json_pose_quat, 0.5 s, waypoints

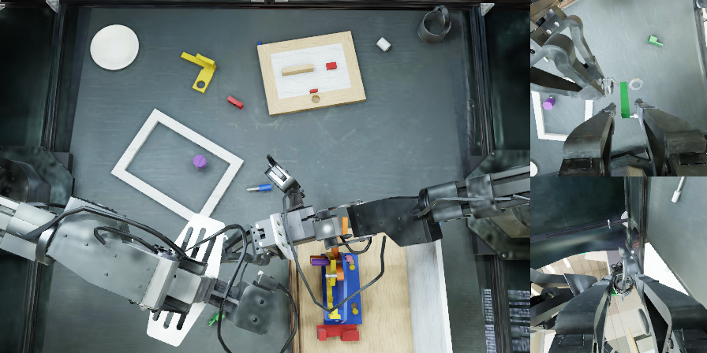R -105 72 179, -21 95 -22, -8 -24 -97, 20. L -131 97 213, -1 -6 -100, -94 33 -1, 19. Camera -122 3 857, 20 0 -98, 1 -100 0
{"right": {"position": [-0.105, 0.072, 0.179], "rotation": [0.615, -0.780, -0.035, 0.105], "gripper": 0.020}, "left": {"position": [-0.131, 0.097, 0.213], "rotation": [0.023, 0.577, -0.816, 0.019], "gripper": 0.019}}

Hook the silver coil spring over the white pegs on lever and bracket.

{"right": {"gripper": 0.015}, "left": {"position": [-0.131, 0.096, 0.210], "rotation": [0.024, 0.576, -0.817, 0.021], "gripper": 0.006}}
